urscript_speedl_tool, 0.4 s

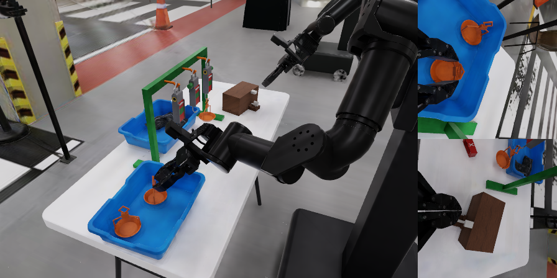R 263 559 1276, -57 80 18, 30 0 95, 0. L -165 646 695, -74 67 -6, -9 -1 100, 38. Camera 721, 0 57 83, 100 0 0

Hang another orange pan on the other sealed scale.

speedl(in_tool([0.000, 0.000, 0.000, 0.00, 0.00, 0.00]), a=5) # right
rq_move(255) # right
speedl(in_tool([-0.001, -0.001, 0.007, -0.01, -0.01, 0.02]), a=5) # left
rq_move(227) # left
